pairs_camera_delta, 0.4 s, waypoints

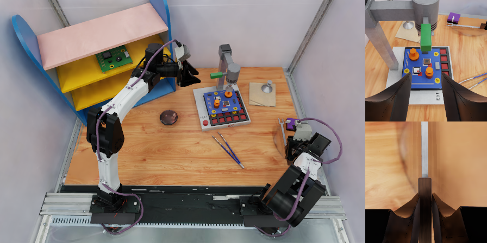R 468 131 976, 11 -20 97, 99 6 -10, 16. L 58 -186 899, 98 -6 20, 15 84 -52, 41. Camera 966, -4 -52 -85

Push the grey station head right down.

R: position x=+10 y=+3 z=-1 rotation rx=+0.0 ry=+0.0 rz=+0.3 grip=-16 | L: position x=+0 y=+0 z=+0 grip=+1
